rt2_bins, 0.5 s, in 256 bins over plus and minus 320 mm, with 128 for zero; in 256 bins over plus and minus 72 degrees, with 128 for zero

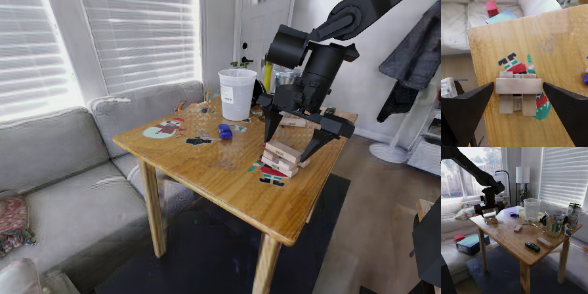R 397 140 45, 14 39 -91, 95 -31 2, 86. Camera 306 515 264, 48 -71 -52, -83 -56 0

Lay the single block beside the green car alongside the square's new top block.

0 128 125 142 128 127 122 0
